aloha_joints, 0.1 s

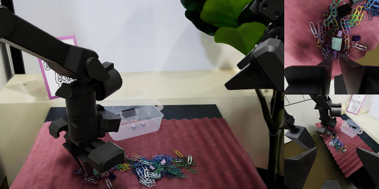R joints -8 45 67 -64 -7 -6, 136 -138 272, 42 61 -67, 82 -57 0, 86. L joints 11 102 66 -54 0 15, 241 121 20, 0 1 -100, -80 -60 0, 12. Camera -287 76 462, 88 -12 -45, -14 -99 0
[0.194, 1.779, 1.148, -0.945, 0.000, 0.264, 0.14, -0.137, 0.794, 1.167, -1.111, -0.129, -0.111, 1.00]

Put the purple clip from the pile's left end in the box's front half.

[0.194, 1.787, 1.139, -0.929, 0.000, 0.264, 0.14, -0.137, 0.794, 1.167, -1.111, -0.129, -0.111, 1.00]
